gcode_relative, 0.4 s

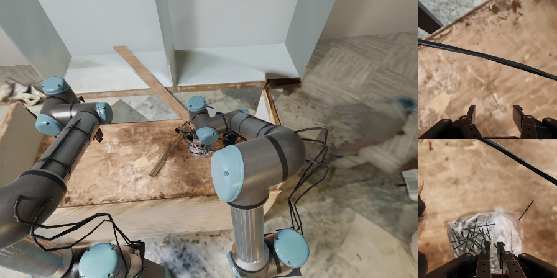R 524 -28 34, 0 0 -100, 12 99 0, 15. L 511 439 174, -1 -1 -100, 52 85 -1, 62. Camera -89 -33 1027, 54 -4 -84, -7 -100 0

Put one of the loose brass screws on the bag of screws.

T1 G91 G1 X-50.5 Y-28.0 Z40.5 A-0.1 B-1.4 C1.9 S34.7
T2 G91 G1 X0.0 Y0.0 Z0.0 A0.0 B0.0 C0.0 S62.2
